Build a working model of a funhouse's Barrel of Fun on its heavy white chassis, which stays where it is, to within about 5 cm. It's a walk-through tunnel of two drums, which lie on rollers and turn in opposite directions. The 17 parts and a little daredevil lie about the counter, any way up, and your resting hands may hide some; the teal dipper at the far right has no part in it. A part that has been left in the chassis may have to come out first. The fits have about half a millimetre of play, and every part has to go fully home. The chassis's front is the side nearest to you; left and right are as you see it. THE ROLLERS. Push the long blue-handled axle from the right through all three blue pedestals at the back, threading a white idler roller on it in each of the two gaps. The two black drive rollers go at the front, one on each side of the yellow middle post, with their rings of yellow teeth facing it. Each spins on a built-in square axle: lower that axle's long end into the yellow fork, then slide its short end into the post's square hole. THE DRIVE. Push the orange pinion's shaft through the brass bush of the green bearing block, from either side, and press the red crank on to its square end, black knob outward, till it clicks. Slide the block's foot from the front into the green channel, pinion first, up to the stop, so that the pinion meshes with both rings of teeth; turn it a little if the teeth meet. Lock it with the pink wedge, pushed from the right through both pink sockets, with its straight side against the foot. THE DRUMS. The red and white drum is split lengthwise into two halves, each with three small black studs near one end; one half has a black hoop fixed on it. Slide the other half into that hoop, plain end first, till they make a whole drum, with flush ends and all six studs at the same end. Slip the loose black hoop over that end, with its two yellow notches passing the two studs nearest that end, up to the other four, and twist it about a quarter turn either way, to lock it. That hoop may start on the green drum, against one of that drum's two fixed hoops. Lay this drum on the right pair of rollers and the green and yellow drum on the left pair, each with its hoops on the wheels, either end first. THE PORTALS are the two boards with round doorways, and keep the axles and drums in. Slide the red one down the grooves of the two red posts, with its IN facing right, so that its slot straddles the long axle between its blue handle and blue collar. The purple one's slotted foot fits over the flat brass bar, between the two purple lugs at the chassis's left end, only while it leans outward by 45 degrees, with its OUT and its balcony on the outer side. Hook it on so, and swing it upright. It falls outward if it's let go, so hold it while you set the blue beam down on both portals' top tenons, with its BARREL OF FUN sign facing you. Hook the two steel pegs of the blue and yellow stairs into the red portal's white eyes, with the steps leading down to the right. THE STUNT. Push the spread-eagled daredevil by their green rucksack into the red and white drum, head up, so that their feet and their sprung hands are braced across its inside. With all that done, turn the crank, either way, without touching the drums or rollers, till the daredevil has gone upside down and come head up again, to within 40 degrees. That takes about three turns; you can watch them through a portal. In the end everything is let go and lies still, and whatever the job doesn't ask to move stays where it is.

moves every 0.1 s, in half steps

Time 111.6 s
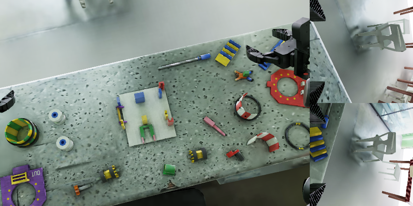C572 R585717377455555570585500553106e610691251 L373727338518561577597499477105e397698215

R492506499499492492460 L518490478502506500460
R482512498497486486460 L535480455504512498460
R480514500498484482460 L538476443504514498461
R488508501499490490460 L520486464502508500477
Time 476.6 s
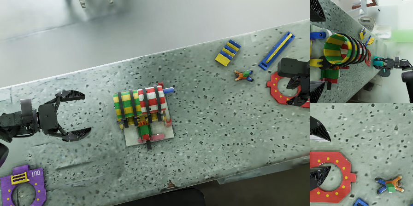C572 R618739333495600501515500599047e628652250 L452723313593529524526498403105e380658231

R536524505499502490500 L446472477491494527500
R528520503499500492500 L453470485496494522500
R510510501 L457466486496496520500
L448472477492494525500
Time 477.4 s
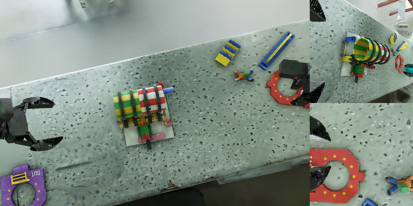C572 R623742333500600500516500599047e628654251 L431715304574562526535497406105e373645208

L461466488496496520500
L454472481494496522500
L455468488496496520500
L478480494499498510500
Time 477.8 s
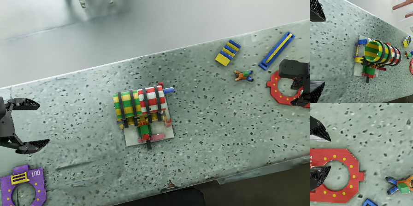C572 R623742333500600500516500599047e628654251 L423710301564573525537498407105e372645202

L482484496499498508500
L477488490497496512500
L479484492499496512500
L484486494499498508500
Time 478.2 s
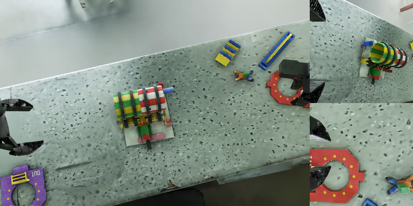C572 R623742333500600500516500599047e628654251 L419708299558578524540499408105e372645200

L486488495497500506500
L486490495497500506500
L486490497499498506500
L488490497499498506500
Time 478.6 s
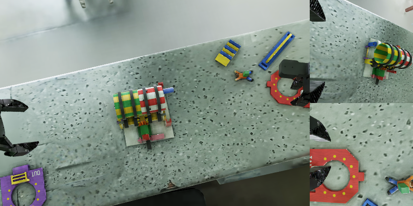C572 R623742333500600500516500599047e628654251 L416707298554581523540500408105e372644200

L488492495499498506500
L494494497
L498496500
hold
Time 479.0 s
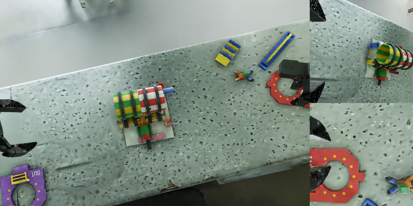C572 R623742333500600500516500599047e628654251 L415706298552582524541500409105e372644199

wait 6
R500522500
R500540502
R500546498498502500500
R500536498
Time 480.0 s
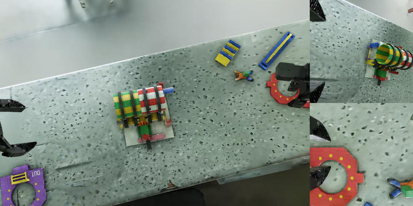C572 R623749334500600500516500599047e627656253 L415706298552582524541500409105e372644199

R500528498
R500516498
R500514498
R500514500
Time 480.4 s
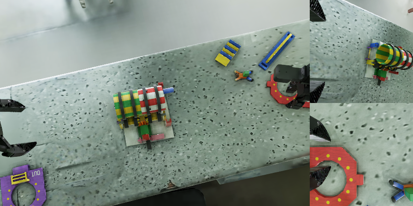C572 R623752334500600500516500599047e626658254 L415706298552582524541500409105e372644199

R500518500
R500516500
R500516498
R500514498
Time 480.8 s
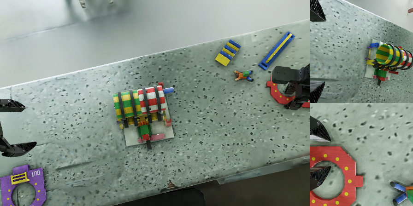C572 R623755334500600500516500599047e625659254 L415706298552582524541500409105e372644199

R500508498
hold
hold
hold
R500500500500502500460
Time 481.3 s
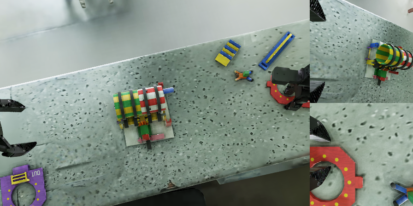C572 R623756334500600500517500599042e625659254 L415706298552582524541500409105e372644199

R500500500500502500460
R500500502500500500464
R500500502500500500471
R498500502500500500471
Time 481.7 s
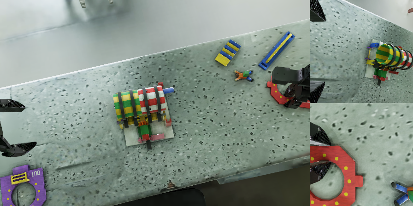C572 R623756334500600500517500599031e625659254 L415706298552582524541500409105e372644199

R498500500500500500471
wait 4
R500476502
R500450502
R504434504
R505430507
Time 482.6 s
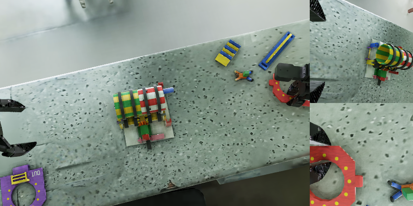C572 R622748333500600499517501599031e627656253 L415706298552582524541500409105e372644199

R503458506
R503482506
R502494502
R504496502
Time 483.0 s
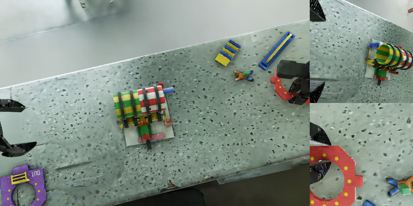C572 R623744333500600500517501599031e627654252 L415706298552582524541500409105e372644199

R504496502
R504496502
R504496502
R504496502
R504496502
R502496500
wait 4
R472490497503506508490
R442482492507512515490
R433480489507512515490
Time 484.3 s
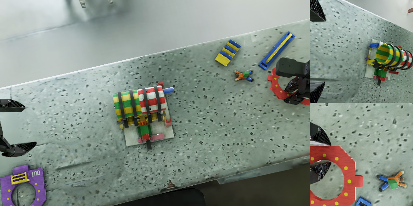C572 R615741333493600503523499597031e628652250 L415706298552582524541500409105e372644199

R457490490503506508490
R457488492503506508490
R443484490505512515490
R429480489506512517490
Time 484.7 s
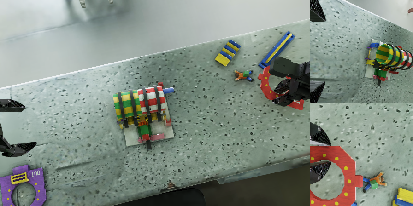C572 R604738331484598507531498595031e630650248 L415706298552582524541500409105e372644199

R459488492503508508490
R459488492503508508490
R443484490507512515490
R431480487507512515490
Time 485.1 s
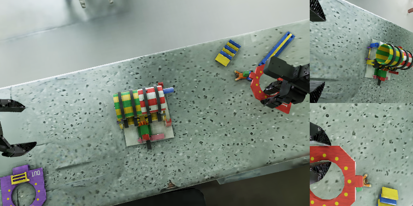C572 R593735329476596512539498592030e631648246 L415706298552582524541500409105e372644199

R461486492503508508490
R456486494503506510490
R442480494507512515490
R433478491507512515490
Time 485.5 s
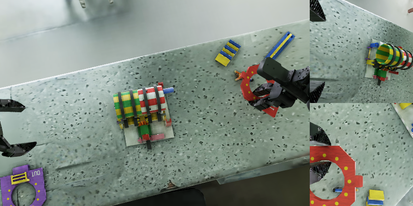C572 R582732327468593517546499589030e631646244 L415706298552582524541500409105e372644199

R435478490506506519490
R433478489508500525490
R458488494504498517490
R465494489502492518490
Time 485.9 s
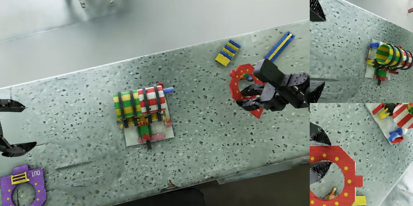C572 R570727326455587521546502589031e632644242 L415706298552582524541500409105e372644199

R451488489505484529490
R455490488505482531490
R457494488505484531490
R457492488505484531490
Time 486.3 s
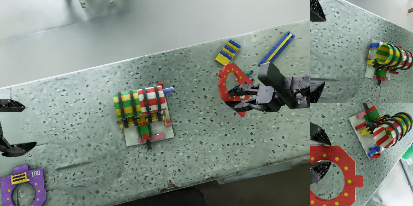C572 R559723324434573518532506594031e632644240 L415706298552582524541500409105e372644199

R457492488505482531490
R453492489505482531490
R451494489503482532490
R451492489503482532490
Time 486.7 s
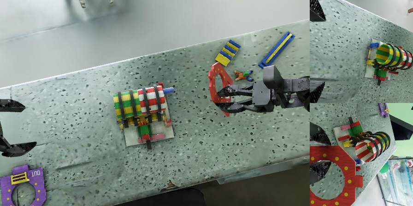C572 R549720322417554510517508598031e631649244 L415706298552582524541500409105e372644199

R453494489505482531490
R451492489505482531490
R451492491505482533490
R451490491505482533490
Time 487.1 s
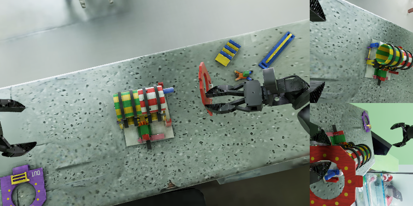C572 R539717320406533499501505600031e627659249 L415706298552582524541500409105e372644199

R451492491505482531490e470572523
R455492492505484529490e468572521
R462492496503488526490
R470494497502490520490
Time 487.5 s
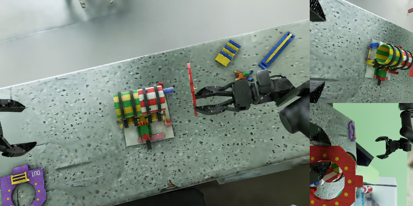C572 R530715318402515489489501599031e621671254 L415706298552582524541500409105e372644199

R482496500503496512490
R486496499503496510490
R484496498501496510490
R480496498501496510490
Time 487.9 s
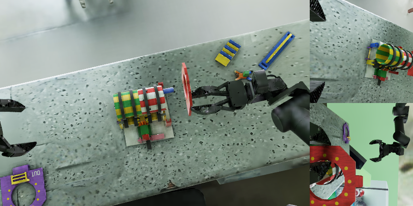C572 R527714318401508485485498599031e618675256 L415706298552582524541500409105e372644199

R484496496501494510490
R486496499501494510490
R484496498503496510490
R488494499503498508490
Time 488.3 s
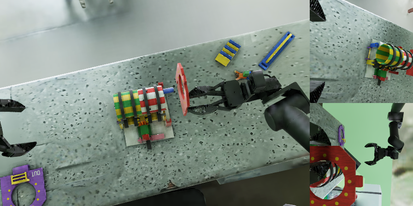C572 R524713317402502482482496598031e615679258 L415706298552582524541500409105e372644199

R494498499
hold
hold
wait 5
R482502496
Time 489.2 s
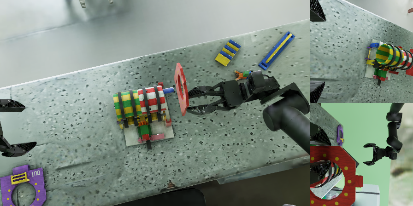C572 R523713317402500482482495598031e614680258 L415706298552582524541500409105e372644199

R467506493
R463506488
R469506489
R475506492
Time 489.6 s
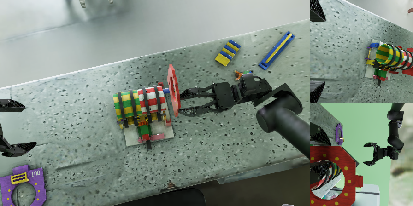C572 R517713316402500482482495598031e613681259 L415706298552582524541500409105e372644199

R484504494
R488502495
R486504497
R484504494
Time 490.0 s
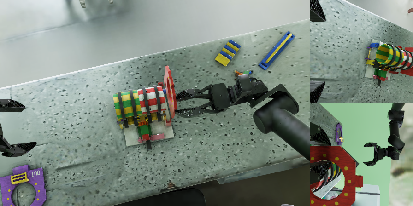C572 R515714315402500482482495598031e612682259 L415706298552582524541500409105e372644199

R482504494500498500490
R484502494
R488502497
R494502499
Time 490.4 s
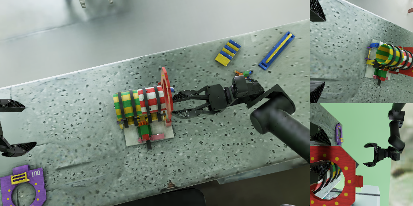C572 R512714314402500481481495598031e611683259 L415706298552582524541500409105e372644199

R496500500
hold
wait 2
R498506500
R500510500
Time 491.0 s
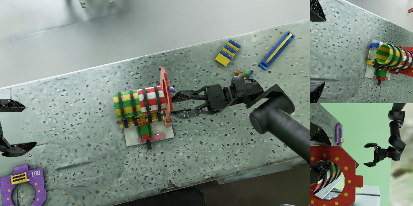C572 R512715314402500481481495598031e611683259 L415706298552582524541500409105e372644199

R500510500
R500512498
R500508498
R500506498
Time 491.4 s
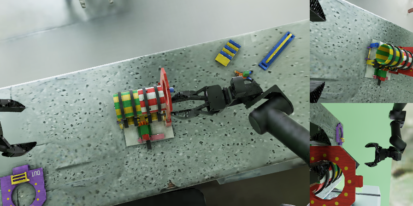C572 R512716315402500481481495598031e610684259 L415706298552582524541500409105e372644199

hold
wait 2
R501502494
R501502492
R501500492
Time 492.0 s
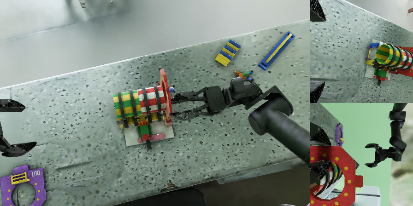C572 R512717314402500481481495598031e610684259 L415706298552582524541500409105e372644199

R503500494
R503500492
R503502492
R500500500
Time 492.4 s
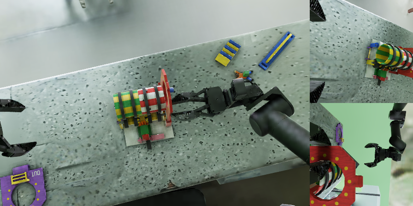C572 R512716313402500482482495598031e611683259 L415706298552582524541500409105e372644199

hold
hold
hold
hold
R502502500
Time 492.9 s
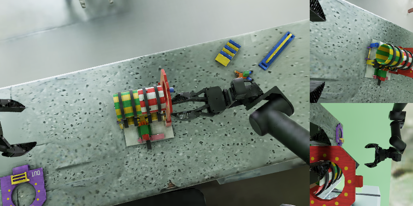C572 R512716313402500481481495598031e611683259 L415706298552582524541500409105e372644199

R502504502
R500504504498500498490
R500502504
R499502506494500499490
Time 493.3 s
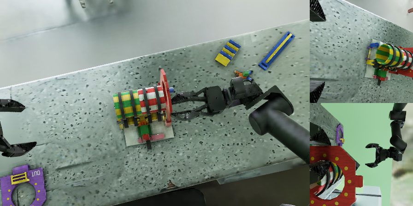C572 R512717314402500481481497598031e610684259 L415706298552582524541500409105e372644199

R499504508492500499490
R499508506
R502512502
R502514502
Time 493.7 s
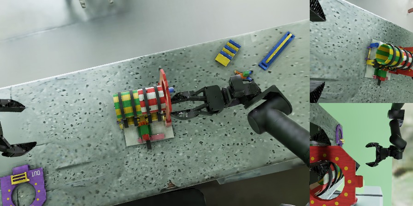C572 R512718315402500480480499598031e609684260 L415706298552582524541500409105e372644199

R502514502
R500500500500500500490
R500500500
hold
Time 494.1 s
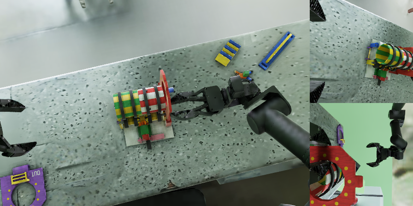C572 R512719314402500480480499598031e609685260 L415706298552582524541500409105e372644199

hold
hold
hold
R500500502500502498490
R502502504
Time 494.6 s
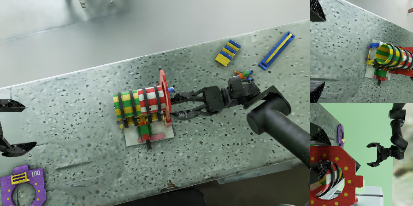C572 R511719314402500480480499598031e609685260 L415706298552582524541500409105e372644199

R502508504
R502514504
R502516504
R502516502
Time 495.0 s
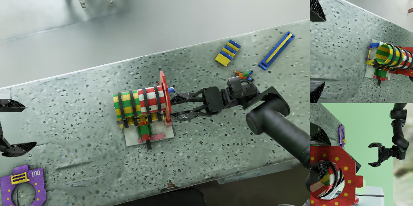C572 R511722315402501480480499598031e607686260 L415706298552582524541500409105e372644199

R502516502
R502514502
R502514504
R502516504
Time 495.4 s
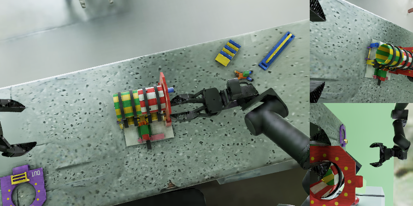C572 R511724315402501480480499598031e606688260 L415706298552582524541500409105e372644199

R502516504
R502516502
R502516502
R502514502
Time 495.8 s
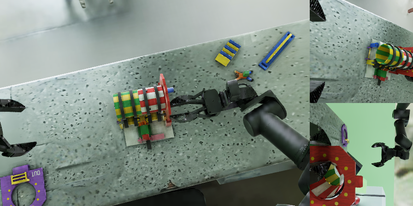C572 R511727315402501480480499598031e604689261 L415706298552582524541500409105e372644199

R502512504
R502510504
R502510502
R502508502
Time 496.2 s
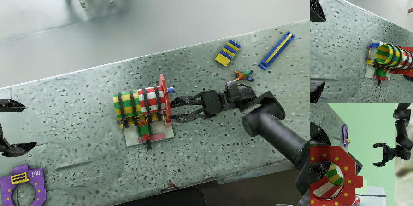C572 R511729315402501480480499598031e603690261 L415706298552582524541500409105e372644199

R502506502
R502504502
R502502502
R502502502
R502502502
R502502502
R502502502
hold
R502502502500502500517
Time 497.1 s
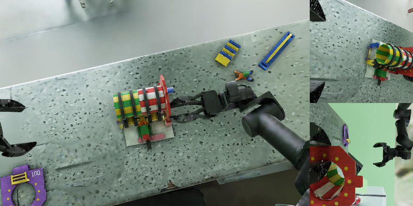C572 R511729315402501481481499598031e603690261 L415706298552582524541500409105e372644199

R502502502500502500517
R502502502498500500515
R500498500500500500506
hold
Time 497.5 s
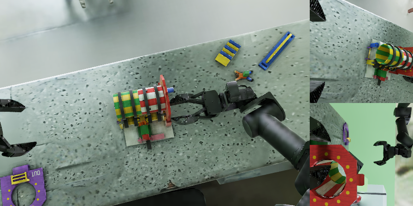C572 R512730315402501482482500598045e603690260 L415706298552582524541500409105e372644199

R498496498
hold
hold
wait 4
R530498505 L491510487496490502460
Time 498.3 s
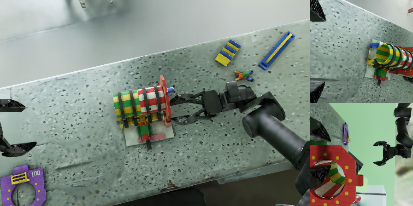C572 R512729315402500481481499598045e604690260 L414707297552582524542500409103e372645198

R559498510 L482518474492480503460
R569502517 L483518470492480503460
R563492514500506484500 L479522466489476505461
R563480514501510468500 L472528461487470507478
